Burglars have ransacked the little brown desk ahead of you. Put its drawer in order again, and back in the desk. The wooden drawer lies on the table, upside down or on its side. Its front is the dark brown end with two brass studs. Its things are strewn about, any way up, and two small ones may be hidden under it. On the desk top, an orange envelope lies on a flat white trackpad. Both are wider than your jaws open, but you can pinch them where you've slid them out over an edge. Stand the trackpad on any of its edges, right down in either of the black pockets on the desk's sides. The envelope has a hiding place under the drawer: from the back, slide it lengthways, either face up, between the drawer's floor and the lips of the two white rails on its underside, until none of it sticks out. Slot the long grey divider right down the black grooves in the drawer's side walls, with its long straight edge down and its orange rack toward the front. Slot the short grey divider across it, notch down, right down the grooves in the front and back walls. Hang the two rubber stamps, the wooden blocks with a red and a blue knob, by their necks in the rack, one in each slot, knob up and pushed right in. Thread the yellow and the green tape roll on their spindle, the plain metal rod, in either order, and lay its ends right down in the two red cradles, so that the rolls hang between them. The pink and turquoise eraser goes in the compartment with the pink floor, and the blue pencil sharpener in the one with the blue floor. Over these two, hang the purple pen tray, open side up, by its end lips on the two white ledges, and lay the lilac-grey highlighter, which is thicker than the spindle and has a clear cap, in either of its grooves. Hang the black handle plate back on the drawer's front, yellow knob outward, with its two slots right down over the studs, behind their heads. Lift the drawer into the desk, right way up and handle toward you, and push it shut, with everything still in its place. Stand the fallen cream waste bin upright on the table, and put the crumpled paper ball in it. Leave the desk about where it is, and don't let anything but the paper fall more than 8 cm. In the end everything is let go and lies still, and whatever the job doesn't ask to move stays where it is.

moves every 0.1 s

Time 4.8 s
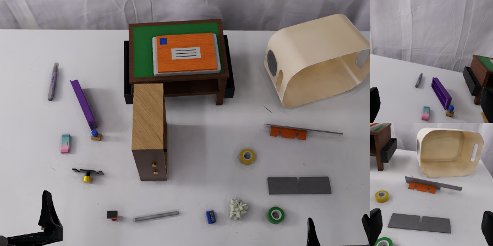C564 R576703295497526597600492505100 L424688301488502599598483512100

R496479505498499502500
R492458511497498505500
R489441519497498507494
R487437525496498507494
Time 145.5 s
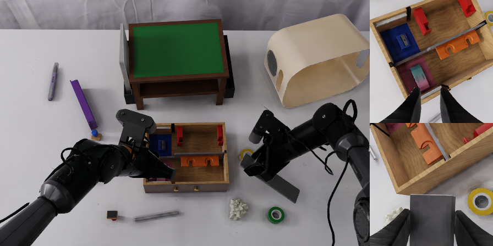C564 R540724331442581494544537582043 L484707327534588534589482459019

R474480513490519513490 L537504493493481483505
R474481513490519514490 L536506491492481483505
R474482514490518514490 L536508490492481483500
R475484515490519513490 L535509490491481484500
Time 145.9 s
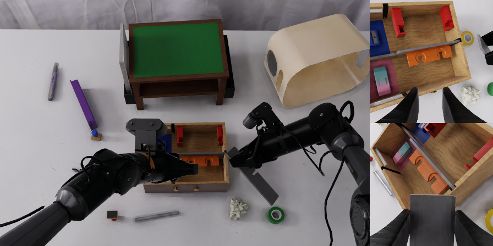C564 R531720335430571499554555564043 L498707325543582537590461482023

R475487515490519513490 L535509491492481484500
R476488514490520513490 L534509491492481484500
R476490513490520513490 L522508494495487490500
R476491514490519513490 L510507496497493495500
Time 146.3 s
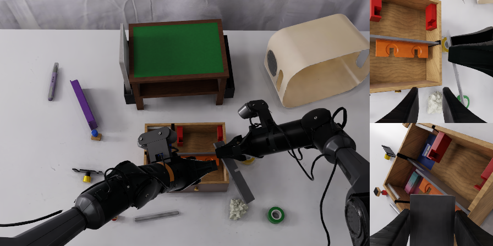C564 R524719338422563506558567546043 L508708323548578540585447502023

R484492511494513509490 L502507497
R486493510495512508490 L500507497
R486493510495512508490 L500507497
R486493510495512509490 L501506497
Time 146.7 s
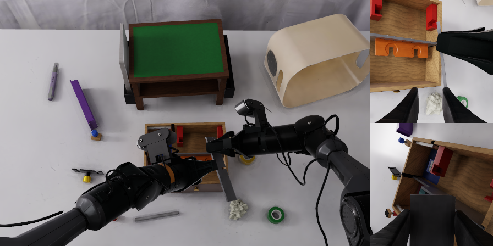C564 R517719340418556514558576530043 L508708323548577541584446504023

R490493508496508507490 L500505498
R492493507497507506490 L500504499
R492493507498507505490 L500502499
R491493507497507505490
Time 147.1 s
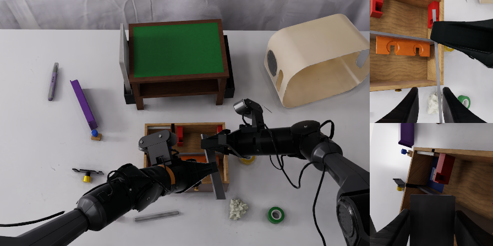C564 R515719342417553519556580522043 L508709322548578541584446504023

R491493507497507506490
R491492507497507506490
R493492506498506505490
R495492505499504504490
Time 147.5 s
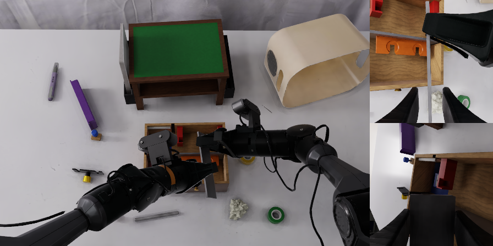C564 R512719343417550523554583515043 L508709322548578541584446504023

R497492504500502503490
R498492504
R499492503
R499493503
